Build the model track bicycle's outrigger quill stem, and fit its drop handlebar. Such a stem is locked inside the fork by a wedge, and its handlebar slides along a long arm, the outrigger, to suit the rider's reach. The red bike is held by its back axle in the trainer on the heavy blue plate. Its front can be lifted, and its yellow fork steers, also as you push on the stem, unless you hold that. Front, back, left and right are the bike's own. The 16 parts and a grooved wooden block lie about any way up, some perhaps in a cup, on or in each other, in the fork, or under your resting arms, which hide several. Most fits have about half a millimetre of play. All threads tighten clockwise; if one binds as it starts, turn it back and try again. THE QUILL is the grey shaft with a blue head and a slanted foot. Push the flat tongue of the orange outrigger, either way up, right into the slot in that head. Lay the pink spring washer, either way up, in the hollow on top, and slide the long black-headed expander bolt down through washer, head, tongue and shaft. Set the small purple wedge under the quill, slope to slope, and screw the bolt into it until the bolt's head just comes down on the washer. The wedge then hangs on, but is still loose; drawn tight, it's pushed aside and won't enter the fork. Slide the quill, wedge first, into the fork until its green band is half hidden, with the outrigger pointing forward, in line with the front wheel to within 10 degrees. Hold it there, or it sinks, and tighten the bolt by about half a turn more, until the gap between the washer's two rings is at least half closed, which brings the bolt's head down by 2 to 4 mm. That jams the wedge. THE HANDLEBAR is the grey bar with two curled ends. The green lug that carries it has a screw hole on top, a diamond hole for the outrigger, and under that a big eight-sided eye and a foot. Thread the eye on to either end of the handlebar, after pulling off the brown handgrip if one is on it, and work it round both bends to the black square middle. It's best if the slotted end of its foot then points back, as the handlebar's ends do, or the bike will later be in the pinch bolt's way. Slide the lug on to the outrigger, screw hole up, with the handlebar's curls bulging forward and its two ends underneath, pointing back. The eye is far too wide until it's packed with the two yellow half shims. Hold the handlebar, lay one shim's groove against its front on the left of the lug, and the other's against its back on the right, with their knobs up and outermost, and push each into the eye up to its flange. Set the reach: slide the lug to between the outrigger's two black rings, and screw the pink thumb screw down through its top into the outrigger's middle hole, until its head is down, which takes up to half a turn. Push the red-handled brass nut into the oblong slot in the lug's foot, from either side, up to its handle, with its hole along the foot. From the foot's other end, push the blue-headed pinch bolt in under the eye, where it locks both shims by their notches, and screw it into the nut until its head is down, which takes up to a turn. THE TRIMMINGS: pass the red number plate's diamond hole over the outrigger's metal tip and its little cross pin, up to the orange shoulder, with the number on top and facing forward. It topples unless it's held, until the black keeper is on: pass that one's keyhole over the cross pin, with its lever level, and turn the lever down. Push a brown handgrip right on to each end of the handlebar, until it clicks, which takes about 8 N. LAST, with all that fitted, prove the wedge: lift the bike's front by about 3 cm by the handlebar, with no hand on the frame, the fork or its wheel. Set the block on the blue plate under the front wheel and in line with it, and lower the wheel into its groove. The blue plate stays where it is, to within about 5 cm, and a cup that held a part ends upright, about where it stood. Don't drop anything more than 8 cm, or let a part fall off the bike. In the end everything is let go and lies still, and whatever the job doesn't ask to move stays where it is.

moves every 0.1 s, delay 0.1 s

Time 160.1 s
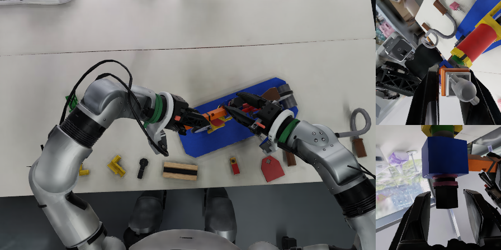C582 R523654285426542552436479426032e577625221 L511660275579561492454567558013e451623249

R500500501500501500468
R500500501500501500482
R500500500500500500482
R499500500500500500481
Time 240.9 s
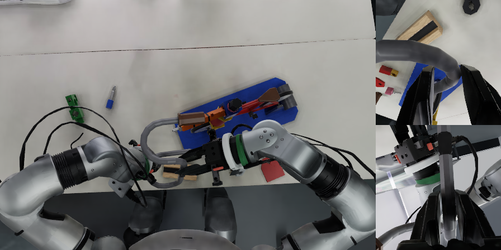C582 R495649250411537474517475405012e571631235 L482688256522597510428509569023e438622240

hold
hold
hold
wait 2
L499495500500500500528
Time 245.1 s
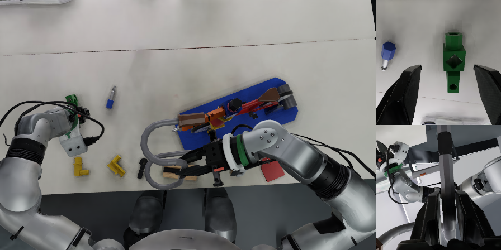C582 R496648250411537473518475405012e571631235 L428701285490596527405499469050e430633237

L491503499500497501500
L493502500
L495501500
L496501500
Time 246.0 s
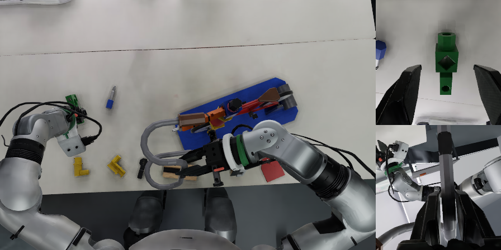C582 R496648250411537473518475405012e571631235 L425702284489596527406498466050e430634237

hold
hold
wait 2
L499507504
L499512508502500500500
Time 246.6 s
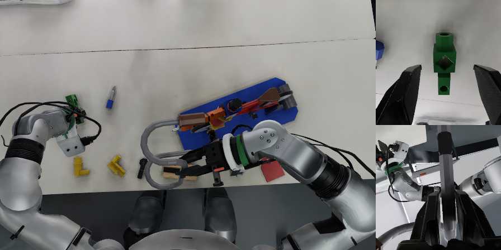C582 R496648250411537473518475405012e571631235 L425702284488596527406498466050e431634237

L497514509503500500500
L496509508504500500500
L497508506
L497507505
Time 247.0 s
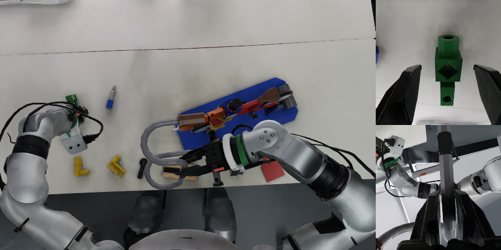C582 R496648250411537473518475405012e571631235 L425707287489595529406499467050e432637239

L498508504
L497506504
L497506503
L497506503
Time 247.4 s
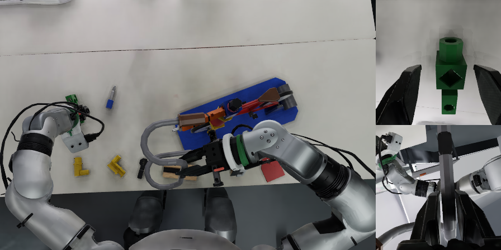C582 R496648250411537473518475405012e571631235 L425709288490595529406500467050e433639241

L497505502
L497502502
L497500501
L498500500
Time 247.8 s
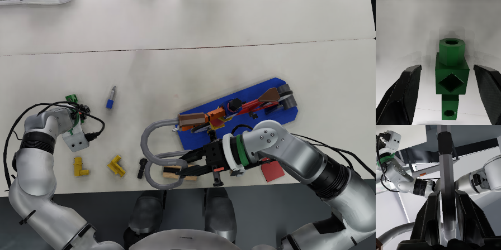C582 R496648250411537473518475405012e571631235 L425711288489595529406500467050e433640242

hold
hold
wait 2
L499500500500500500460
L499500500500500500460
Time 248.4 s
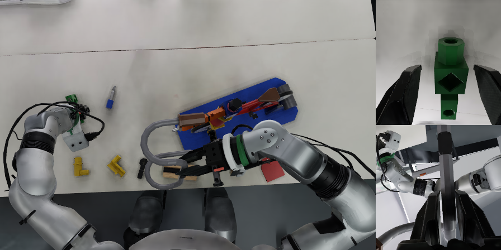C582 R496648250411537473518475405012e571631235 L424711289489595530406500467043e433640242

L499500500500500500465
L500500500500500500476
L500500500500500500476
L500500500500500500476
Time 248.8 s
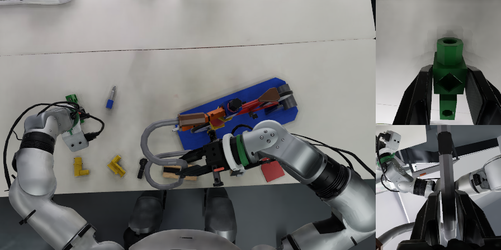C582 R496648250411537473518475405012e571631235 L424711289489595530406500467026e433640242

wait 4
R489490506502503504490 L500498500
R478481511503506507490 L500495500
R474475513504508509490 L500493500
R481470518502512510490 L502489500
R487467523500516511490 L502485501
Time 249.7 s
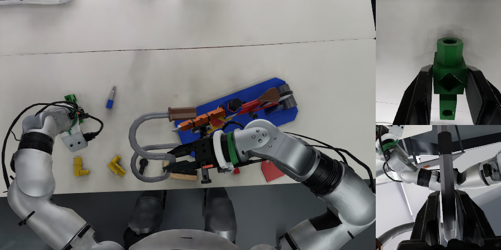C582 R489643253407532481513480403012e569630238 L424709288489595530406500466026e433639241

R493465525498518512490 L502482500500498498490
R496466525497519512490 L502482499500496497490
R497468524496518512490 L503488498500496497490
R495468523496518513490 L506494500500499497490
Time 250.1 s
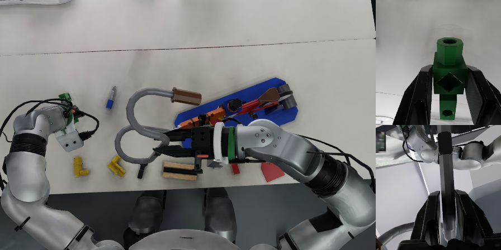C582 R487633262402520501494478403012e569629238 L422704288488595529407499463026e432636240

R490471521495516515490 L506497502
R486473519494515516490 L505497503
R483478516492512516490 L504497504
R484480517490512516490 L505497504
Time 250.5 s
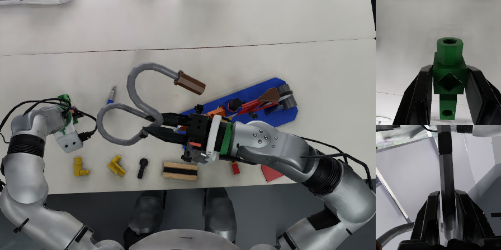C582 R483625270402505520479470407012e567630239 L423703287489595528407500463026e432636239

R485483517489512515490 L504498503
R487484518488511515490 L503499502
R490487518487511514490
R493489520486511513490
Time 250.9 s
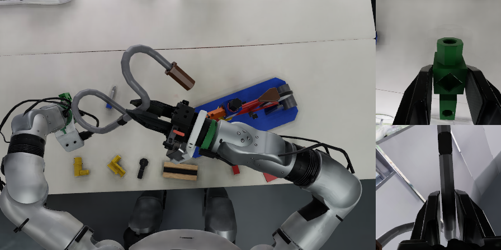C582 R478621276406493534473453416012e563633244 L423703288489595529407501463026e432636240

R498491522485512512490
R500493523485511511490
R505496527484511510490
R507497528484511510490e491510507
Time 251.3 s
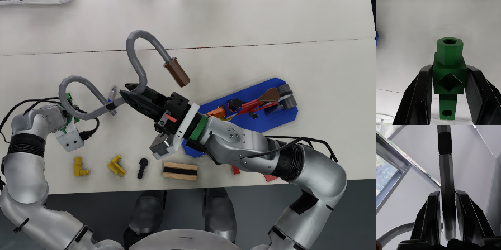C582 R476620283413489548470435430012e559636248 L424703288490595529407501463026e432636240

R509500527485511509490e493510505
R510499523487509507490
R510498520490507506490
R507500515492505504490
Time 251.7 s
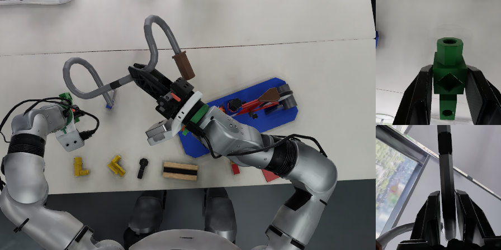C582 R479621293421492560468421448012e557639249 L424703288490595529407501463026e432636240

R505500511494504504490
R504499508495503503490
R504499506496502503490
R503499506497502502490
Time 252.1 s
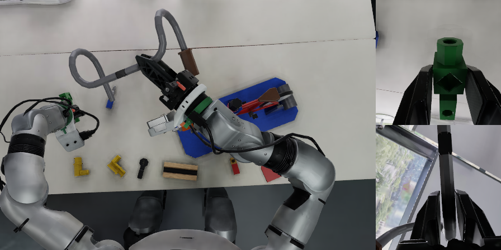C582 R482623297424495565469415457012e556639249 L424703288490595529407501463026e432636240

R503499505497502502490
R503498505497502502490
R501497503498501502490
R500496501
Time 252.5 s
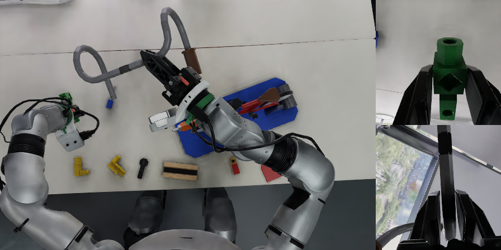C582 R483624299427497568469413463012e556640249 L424703288490595529407501463026e432636240

R499495499
R499495499
R499495499
R498495498
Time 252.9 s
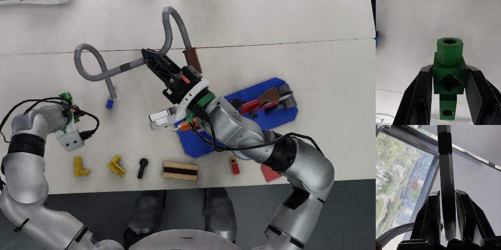C582 R484624300427498568469412464012e556640250 L424703288490595529407501463026e432636240

R498496497
R498496498
R499497498
R499498499
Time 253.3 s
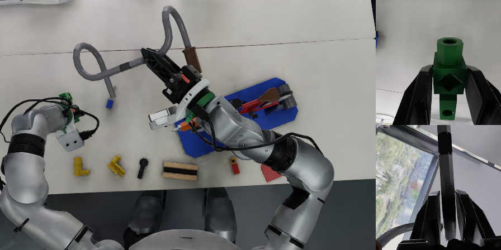C582 R483624300427497568470412464012e556640250 L424703288490595529407501463026e432636240

hold
hold
L501500500500499499490e500501500
L504502498500496496490e498502498
L508504495500492492490e495504495
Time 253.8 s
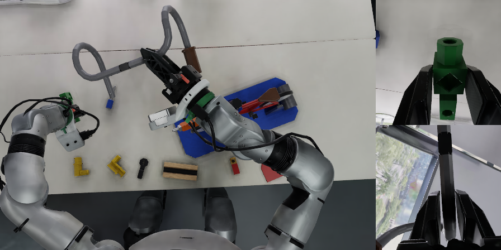C582 R483623300427497568470412463012e556640250 L424703288491595529407502463026e432636239

L512505491499488488490e492505491
L516503490499485485490e491506489
L519499490499482481490e490506486
L521494490498480479490e489506484
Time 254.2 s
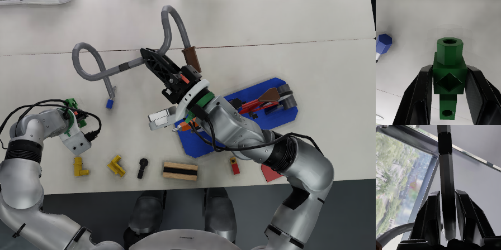C582 R483623300427497568470412463012e556640250 L428705284500597526415514449026e429638236

L523488490497479477490e489505482
L523481491497480476490e489503481
L522475491497481476490e490500479
L521470490497483476490e491498479
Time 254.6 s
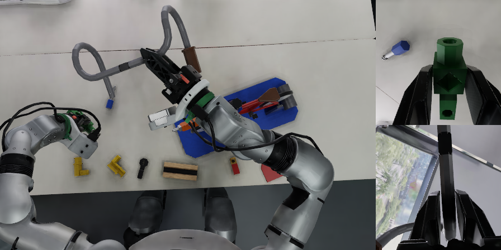C582 R483623300427497568470412463012e556640250 L434701278520595522440530426026e425639229

L520465490497485477490e492496479
L518462490497488478490e493495480
L518461490497491480490e495494482
L516461490498494483490e497493484
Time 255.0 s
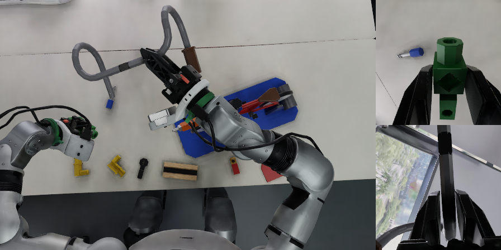C582 R483623300427497568470412463012e556640250 L439692274536591522460536416026e422638223

L515464490498497485490e498492486
L513469491498499488490e499493489
L510475493499499491490e499495492
L506484495499499494490e499496494
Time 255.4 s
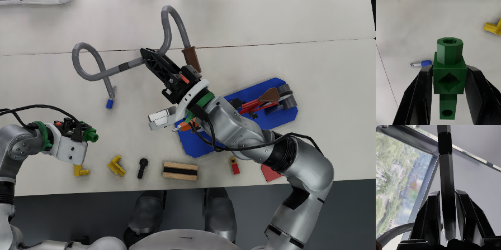C582 R483623300427497568470412463012e556640250 L443681271549585520470539413026e421636219

L504490498500500497490e500498497
L502494500
L501497500
L500498499
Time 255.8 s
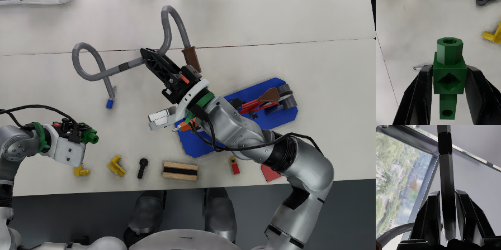C582 R483623300427497568470412463012e556640250 L444679270552583520471539413026e421635217

L500498499
hold
hold
L502499500500500499490e500500500
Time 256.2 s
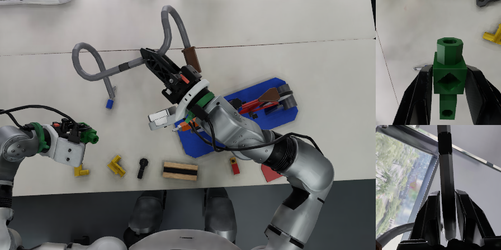C582 R483623300427497568470412463012e556640250 L444678270552583520471540413026e421635217

L507497502500499495490e500502501
L516493504499499491490e499505502
L524489506499499485490e499509504
L530484507499499481490e499512504
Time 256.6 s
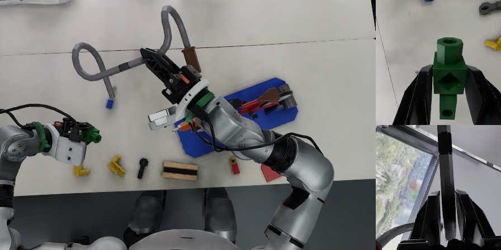C582 R483623300427497568470412463012e556640250 L447677270558579520475540412026e421636217

L532479506498499477490e499514504
L533473504497499474490e499515502
L531468502497499472490e499516500
L526466499496498471490e499517498
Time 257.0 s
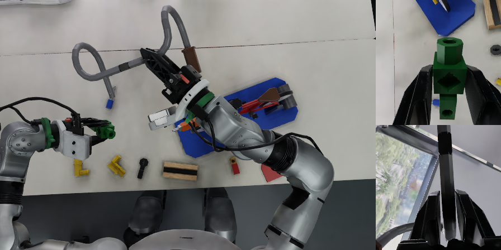C582 R483623300427497568470412463012e556640250 L458672271577561518489541410026e421642218

L520464497496498472490e499517496
L515463495496499473490e499515495
L510465494497500476490e499514495
L505469494497500479490e500512495
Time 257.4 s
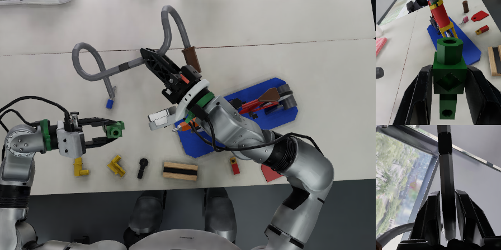C582 R483623300427497568470412463012e556640250 L464661270593533518505536407026e420648217

L502476494498500484490e500509495
L501483496499501490490e500505497
L501491497500501495490e500502499
L501497498
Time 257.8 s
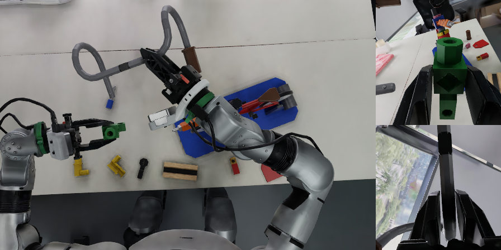C582 R483623300427497568470412463012e556640250 L465654269597517517512531406026e420651215

L501499499
L502499499
L502499499
hold
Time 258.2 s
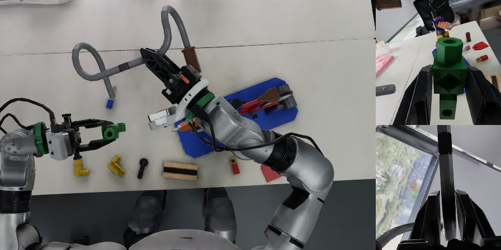C582 R483623300427497568470412463012e556640250 L465654268597516517512531406026e420651215

hold
hold
L499498505502498495490
L498496510503496489490
L497496515503495485490
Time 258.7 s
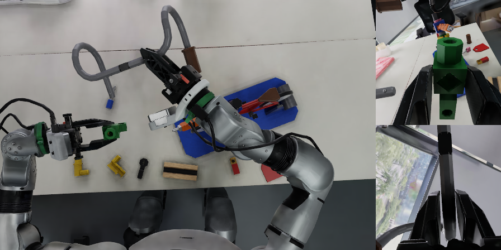C582 R483623300427497568470412463012e556640250 L465653269598512518514532406026e420652215

L496497515503495484490
L497500515502495484490
L498501514501495486490
L499501510501497491490
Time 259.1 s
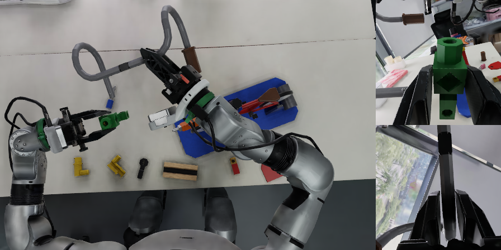C582 R483623300427497568470412463012e556640250 L464652274597491525526531409026e423660218

L499501508500498495490
L500501508500499497490
L500500508500499497490
L500501508500499497490
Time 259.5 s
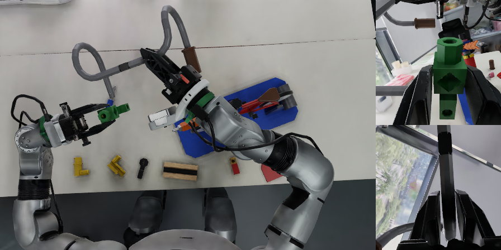C582 R483623300427497568470412463012e556640250 L464651278595483527532529410026e425663220

L499502508499500497490
L500502507
L501502504
L502503501
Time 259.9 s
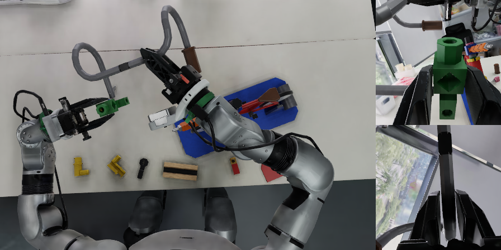C582 R483623300427497568470412463012e556640250 L463651281593479529534528410026e426664222

L502503499
L502502499
L502502499
L502502500
hold
